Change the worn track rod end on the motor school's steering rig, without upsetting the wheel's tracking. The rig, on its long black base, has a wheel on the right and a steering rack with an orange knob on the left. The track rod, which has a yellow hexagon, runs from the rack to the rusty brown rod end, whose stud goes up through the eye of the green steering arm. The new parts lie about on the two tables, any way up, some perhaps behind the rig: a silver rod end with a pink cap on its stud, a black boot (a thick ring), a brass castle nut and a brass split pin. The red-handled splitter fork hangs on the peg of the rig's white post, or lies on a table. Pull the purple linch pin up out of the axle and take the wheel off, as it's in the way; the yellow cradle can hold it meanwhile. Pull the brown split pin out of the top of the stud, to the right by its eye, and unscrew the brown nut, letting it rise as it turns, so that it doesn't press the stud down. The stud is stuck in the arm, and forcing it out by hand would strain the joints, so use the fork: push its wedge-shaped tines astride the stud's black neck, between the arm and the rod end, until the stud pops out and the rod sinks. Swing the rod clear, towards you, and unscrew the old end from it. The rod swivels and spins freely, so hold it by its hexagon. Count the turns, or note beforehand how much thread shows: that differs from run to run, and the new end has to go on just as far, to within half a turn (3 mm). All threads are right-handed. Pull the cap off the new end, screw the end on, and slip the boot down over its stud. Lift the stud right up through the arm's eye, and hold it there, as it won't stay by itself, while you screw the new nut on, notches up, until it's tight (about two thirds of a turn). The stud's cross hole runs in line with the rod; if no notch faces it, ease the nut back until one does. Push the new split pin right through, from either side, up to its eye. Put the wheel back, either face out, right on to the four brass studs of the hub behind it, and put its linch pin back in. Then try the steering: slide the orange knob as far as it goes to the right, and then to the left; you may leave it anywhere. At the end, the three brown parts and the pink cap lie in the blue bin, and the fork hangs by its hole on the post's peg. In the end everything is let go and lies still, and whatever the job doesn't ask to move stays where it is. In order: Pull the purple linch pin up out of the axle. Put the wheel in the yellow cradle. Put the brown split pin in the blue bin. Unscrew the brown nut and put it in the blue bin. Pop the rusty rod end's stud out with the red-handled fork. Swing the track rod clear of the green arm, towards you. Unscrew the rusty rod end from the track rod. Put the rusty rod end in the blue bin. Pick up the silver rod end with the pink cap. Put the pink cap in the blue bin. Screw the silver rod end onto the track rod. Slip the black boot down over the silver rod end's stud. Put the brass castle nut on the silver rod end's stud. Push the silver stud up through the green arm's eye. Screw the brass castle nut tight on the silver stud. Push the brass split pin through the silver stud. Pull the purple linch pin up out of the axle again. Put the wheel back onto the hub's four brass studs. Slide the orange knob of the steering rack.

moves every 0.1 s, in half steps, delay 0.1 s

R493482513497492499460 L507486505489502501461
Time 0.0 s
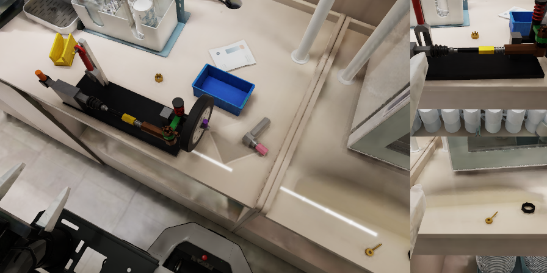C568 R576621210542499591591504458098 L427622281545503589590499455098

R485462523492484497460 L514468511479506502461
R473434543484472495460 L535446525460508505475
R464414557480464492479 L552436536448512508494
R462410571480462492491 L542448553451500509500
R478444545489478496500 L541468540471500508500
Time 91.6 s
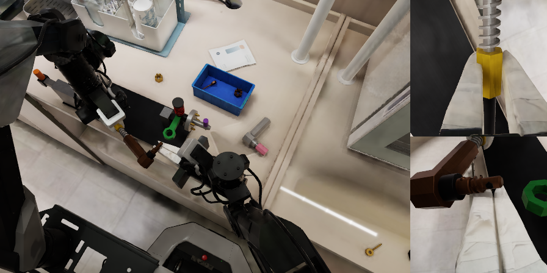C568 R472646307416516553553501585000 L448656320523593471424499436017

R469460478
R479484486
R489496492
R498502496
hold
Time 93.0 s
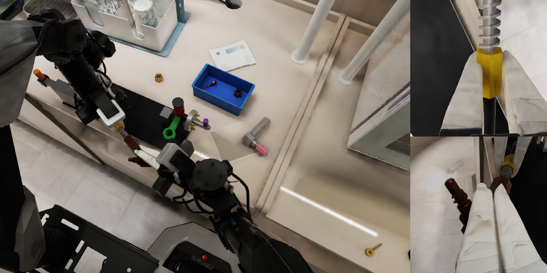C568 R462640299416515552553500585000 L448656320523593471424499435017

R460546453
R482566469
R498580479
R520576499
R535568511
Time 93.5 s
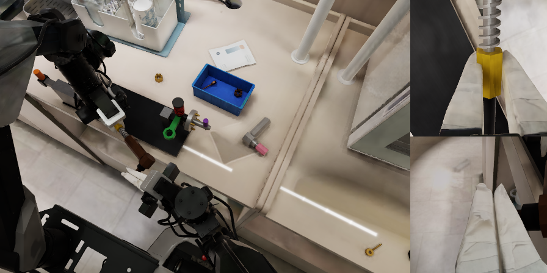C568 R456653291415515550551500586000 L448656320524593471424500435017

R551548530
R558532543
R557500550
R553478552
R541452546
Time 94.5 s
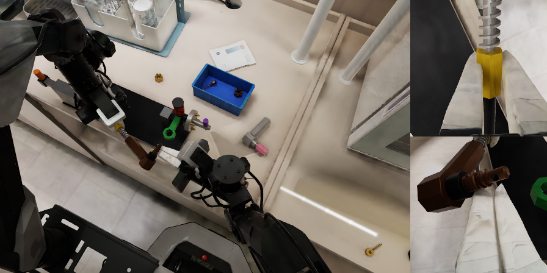C568 R471645304416516552553501585000 L448656320524593471424499436017

R446462460
R445480454
R450512451
R457534450
R471558461
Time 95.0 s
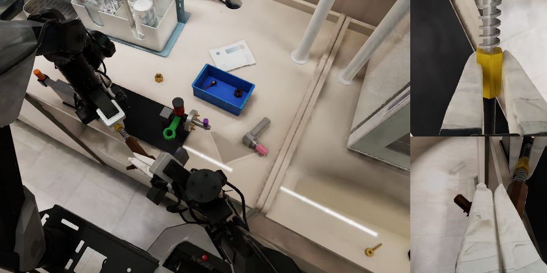C568 R459641294416514552553500585000 L448656320523593471424499436017

R484572468
R508576489
R526574503
R542560521
R553548534
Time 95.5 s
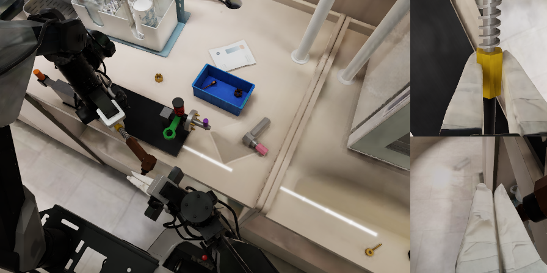C568 R460655291415514551551500586000 L448656320523593471423500436017

R556524543
R557500550
R550464549
R539444545
R518428531
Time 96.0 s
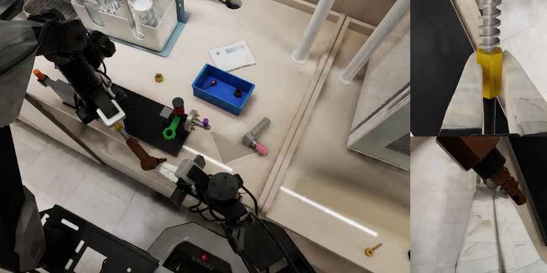C568 R472657300415517550551502586000 L448656320523593472424500436017

R506420521
R483422502
R466424486
R450446467
R444464457
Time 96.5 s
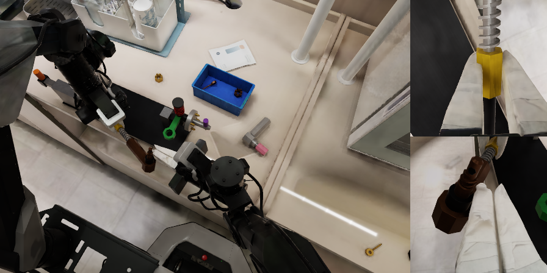C568 R469641301416515552553500585000 L448656320523593471423499436017

R448498450
R451524448
R464548456
R473562460
R498574479
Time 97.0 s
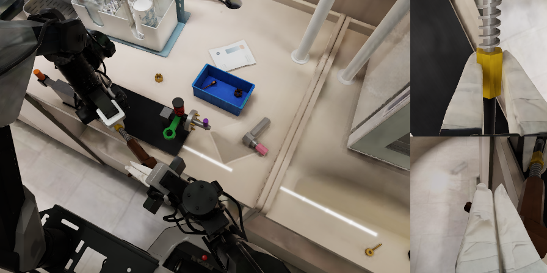C568 R459644291416514552552500585000 L448656320523593471423499436017

R514578493
R532570511
R544562525
R545540531
R540528531
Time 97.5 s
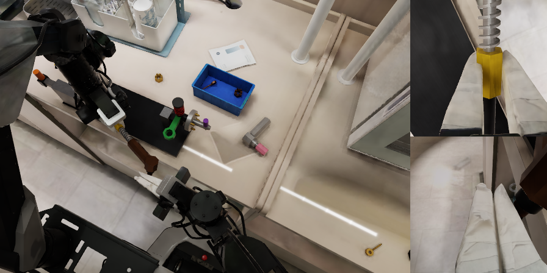C568 R463656292414513550550500586000 L448656320524593472424499435017

R528520520
R514512511
R505502504
R505500504
R505500504
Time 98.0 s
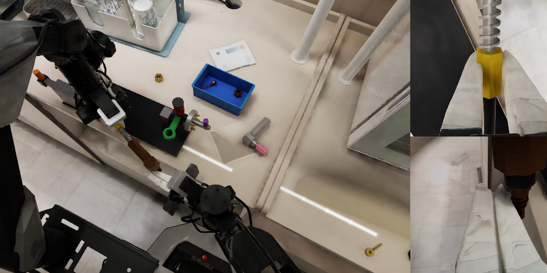C568 R466659293415515550551501586000 L448656320523593472424499435017

R503500505
R502500504
R502500504
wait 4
R511498490
R521494480
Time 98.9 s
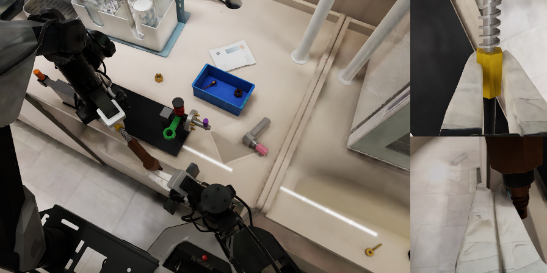C568 R467659294415515551551501586000 L448656320523593471424499435017

R533492463
R536486452
R521490462496500502540
R504496478495500503540
R494492492465510524538
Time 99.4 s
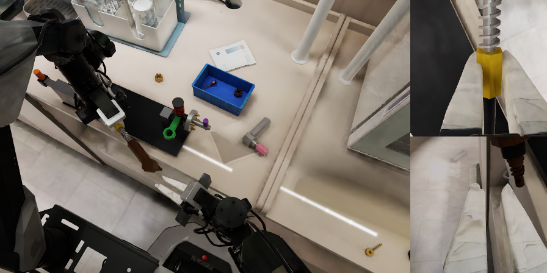C568 R474658288416516552553502585030 L448656320523593471424499435017

R492484497437520543518
R492482497429522550506
R488482495431520549500
R492482497431520551500
R492480497430520551500
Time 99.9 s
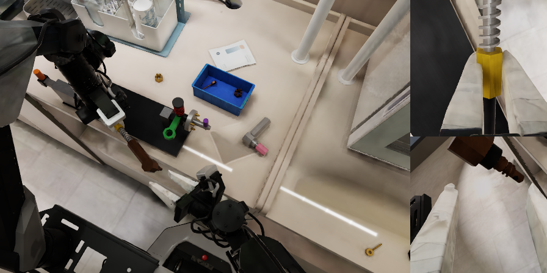C568 R474655290421515559550570550048 L448656320523593471424499435017

R492482497431520553500
R491480496431522555500
R493482495433522554500
R493482495433520554500
R494482496435522558500
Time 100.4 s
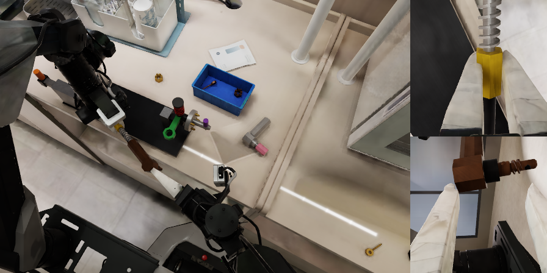C568 R474651291426515566508599487048 L448656320523593471424499435017

R495480498436522559500
R495482494437522561500
R497480495440522562500
R497482495441522561500
R497484495440522562500
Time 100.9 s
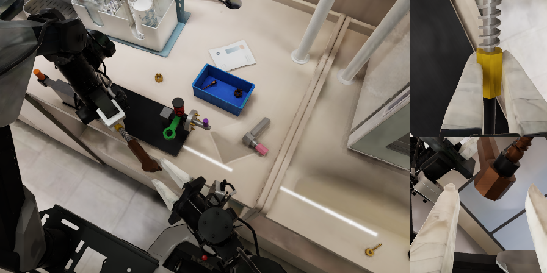C568 R474647292433514573450565442048 L448656320523593471424499435017

R495484496453518549500
R493484495468512534500
R495490494484504517500
R495494494496500506500
R495496496
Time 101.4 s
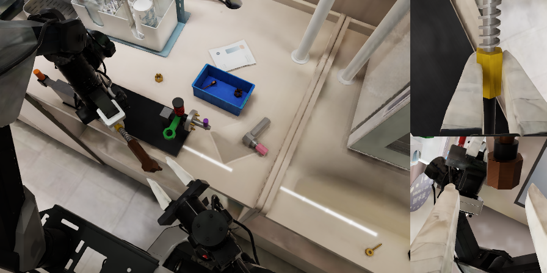C568 R475646291437516576431534436048 L448656320523593471424499435017

R495498494
R495498494
R495498496
R495498496
R496498497
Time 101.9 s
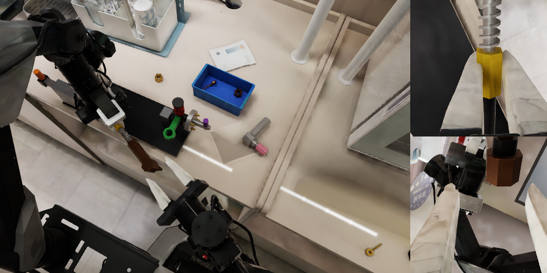C568 R474645291437515576431533436048 L448656320523593471424499435017

hold
hold
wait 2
R491510505
R480520510
R471522519
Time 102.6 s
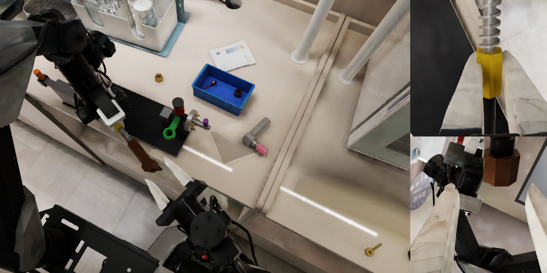C568 R473646292437515576431533436048 L448656320523593471424499435017

R469520527
R475510526
R481506521
R491504509500500500460
R496502505500500500460
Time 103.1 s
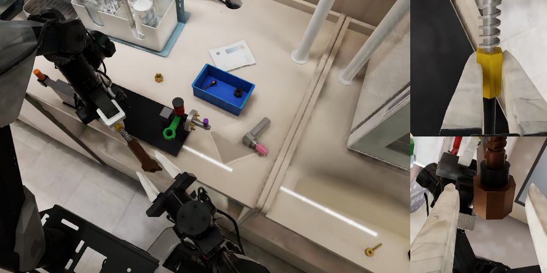C568 R468648296437514576431533436035 L448656320523593471424499435017

R498502501499500498466
R498502501499500498473
R500502500500500500473
R498502501500500500473
hold
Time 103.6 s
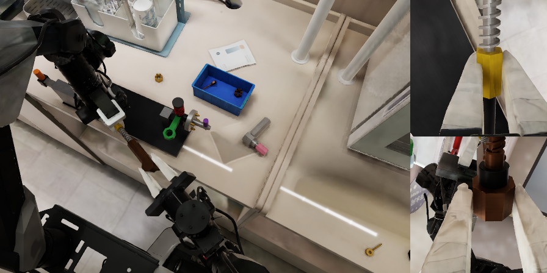C568 R467649297437514576431533436028 L448656320524593472424500435017

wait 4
R501504497512496485490
R501506497527492469490
R501506497544488446490
R501506497559486430490
R502506495563486425490
R502508495563486425490
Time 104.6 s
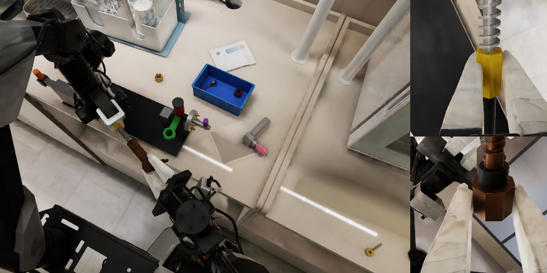C568 R467649296437514576467584457028 L448656320523593472424500435017

R503506496563484425490
R501506497563484425490
R503504496563484425490
R503506496563484425490
R504506500563484425490
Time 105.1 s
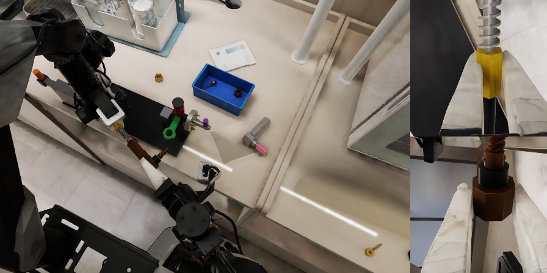C568 R468649296437514576536592513028 L448656320523593472424500435017

R507506501563484425490
R507506501563484425490
R506506499563484425490
R506504499562486424490
R506504499562484424490
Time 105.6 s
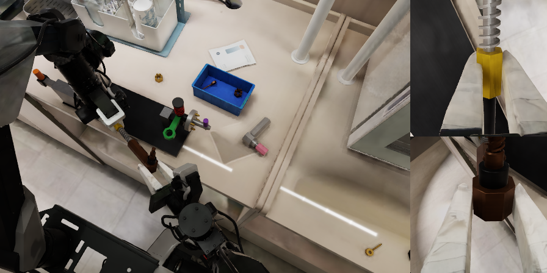C568 R468649296436514576576527559028 L448656320523593472424499435017

R507502501562484424490
R506500499563484425490
R506500499561486426490
R508500498560486429490
R512498492545488443490
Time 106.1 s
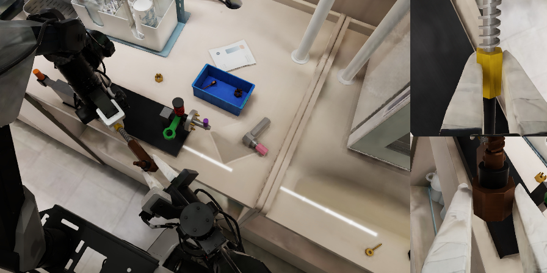C568 R468649296436514576556441558028 L448656320523593472424499435017

R513496486535490458490
R519498479519494475490
R523498475506498490490
R522498477
R518494482
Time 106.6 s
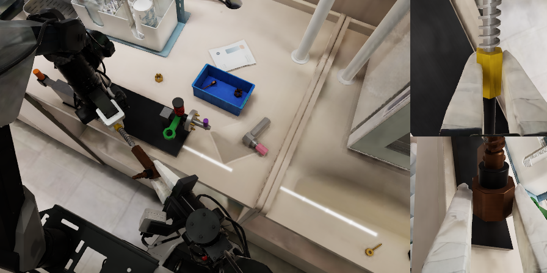C568 R472650292436516575540423550028 L448656320523593471424499435017

R511490490
R504482495
R503482501
R503482501
R503484501
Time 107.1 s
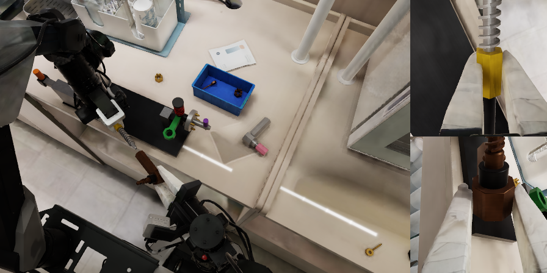C568 R473651290436517575539423551028 L448656320523593471424499435017

R503484501
R501488502
R501494502
hold
hold
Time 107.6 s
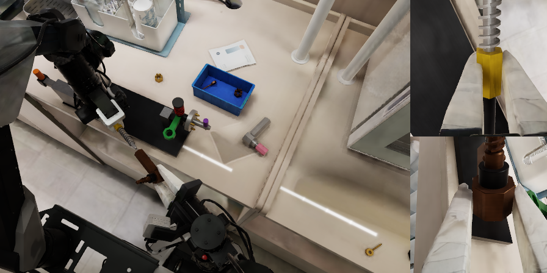C568 R473649291436516575540423550028 L448656320523593471424499435017

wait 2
R509496491 L500500500500500500520
R520494481502502499490 L500500500500500500520
R557488475502520490490 L498500501501500502516
R589482477500536482490 L493502504
R613472483499548476490 L488478511
R622470492499552471490 L484454517
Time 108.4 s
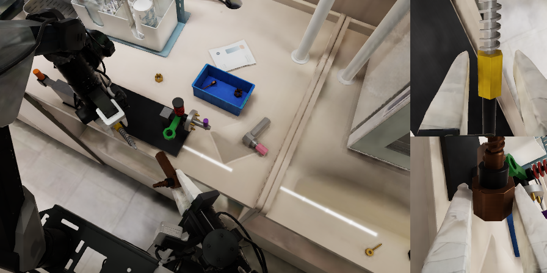C568 R489645287456520587541418540028 L448653320524593470424499435035

R622470505497554468490 L482450522
R618470516496556466490 L484456522
R614466534497558463490 L504468512502490504507
R606464545497556463490 L522476504503482505507
R597464563497554463490 L554468495502462508500
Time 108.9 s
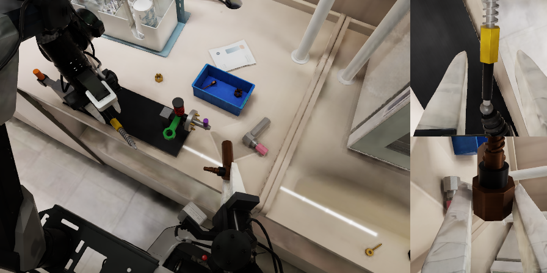C568 R518638292510528595529407525028 L448643323524593473429498430041

R593466572494554462490 L579456491503446510500
R572472571495546469490 L590450492504444507500
R554480562495536473490 L592454491503444505500
R527490536497518486490 L590460492501442502500
R508498516498506496490 L592464491499444498500
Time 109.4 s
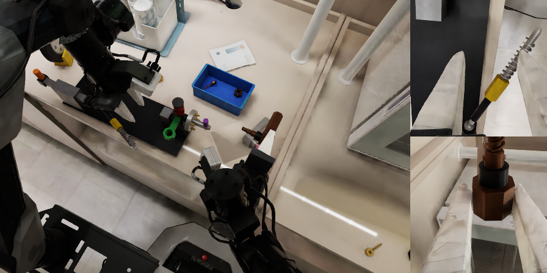C568 R535632306547524585512403521028 L468633320528595486477492403041

L592468491496444493500
L595472492494444492500
L592478491490444489500
L593484493489444488500
L590490492486446485500
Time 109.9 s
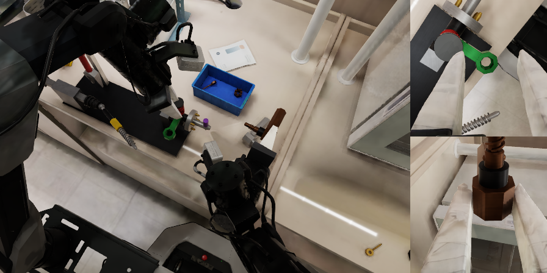C568 R535632307548525584512403521028 L490626318540592496530483406041

L592492491482448482500
L589500490478450482500
L591504490475450481500
L589510490471452479500
L589512490469456478500
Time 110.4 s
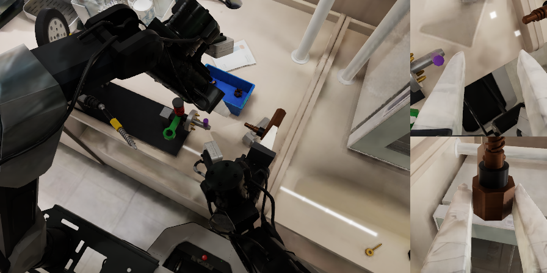C568 R535632307548525584512403522028 L513624316556583501564457437041

L587520490465458480500
L587524490461458481500
L570524492468468485500
L554522495476478488500
L530514501487488493500
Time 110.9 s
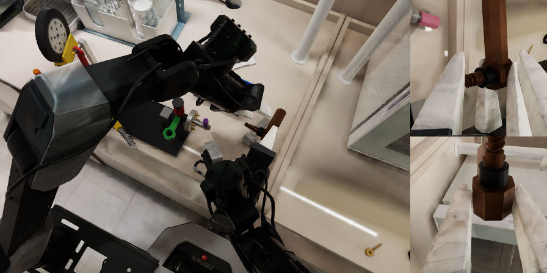C568 R535632307548525584512403522028 L531627314569572498570433476041

L510508502
L501506502
L499504503
L499504503
L499506503
L499504503
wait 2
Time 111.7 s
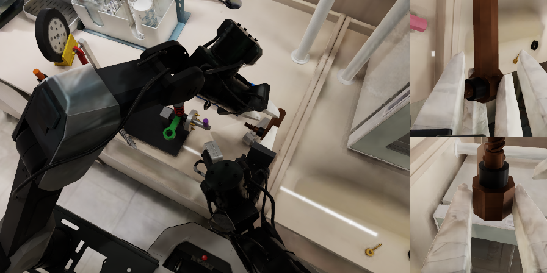C568 R535632307548525584512403521028 L533628314570572498570432478041

hold
L507506501500500500494
L515510499497500499494
L523522497
L527526495
L527524495
L523522497
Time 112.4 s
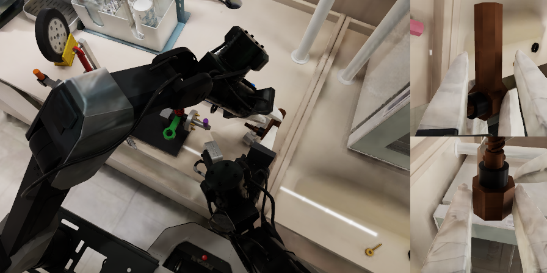C568 R535632307548525584512403521028 L537633313570572497570431480036

L518514500
L513510498
L507504501500500500463
L504500500499500498463
L503498501500500500477
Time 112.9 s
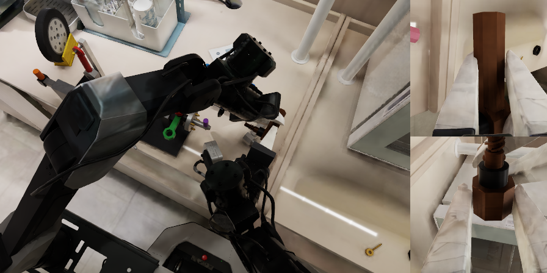C568 R535633307548525584512403522028 L539635313570571497569431479022

L501500502500500500479
L503500501500500500478
L500500500500500500478
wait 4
R500500500500500500515
R502500499500500500515
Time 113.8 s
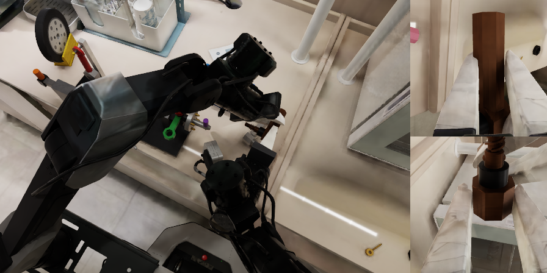C568 R535632307548525584512403521028 L539635313570571497569431479022

R500500500500500500514
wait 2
L502496499
L502496499
R498500496 L500496500
R496498493
R486492471
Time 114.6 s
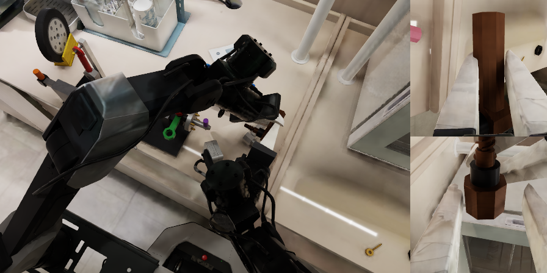C568 R536632307548524584513403521042 L539636313569572496570432480022

R472486449
R467486447
R474488457
R488496477 L494506514508508498490
R497502490 L485512528517516498490
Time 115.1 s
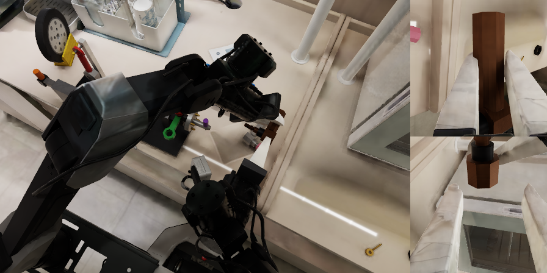C568 R529629297547524585513403521042 L540635313570571496569431476022

L473520552529528496490
L462528571539538498490
L458532582544540498490
L460532581543540496490
L462528580545540495490
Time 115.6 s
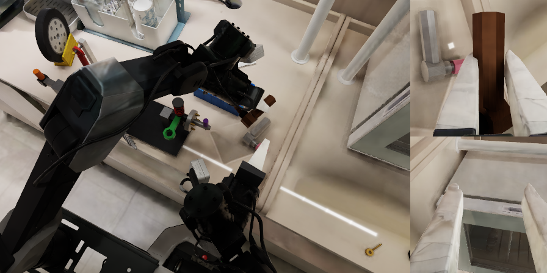C568 R529629297547524585513403521042 L532641328571570497550446432022

L462528580546540494490
L461526578546540493490
L460530576546538494490
L459530579546536494490
L462528575546536494490
